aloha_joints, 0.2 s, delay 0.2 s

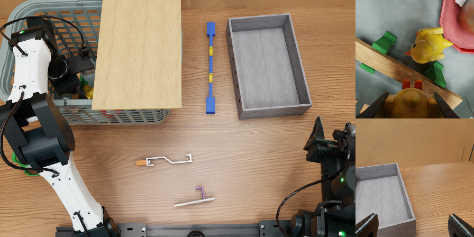R joints -11 11 14 -12 1 0, 237 -302 226, 96 -21 -18, -22 -98 0, 63. L joints 17 128 110 -70 0 76, 423 376 88, 2 1 -100, -84 -54 -2, 36. Camera 21 35 895, 34 3 -94, -2 -100 -4
[0.290, 2.237, 1.923, -1.224, -0.007, 1.319, 0.38, -0.199, 0.200, 0.247, -0.218, 0.010, 0.006, 0.67]

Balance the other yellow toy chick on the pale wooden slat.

[0.299, 2.238, 1.893, -1.221, -0.005, 1.336, 0.00, -0.199, 0.200, 0.247, -0.218, 0.010, 0.006, 0.68]
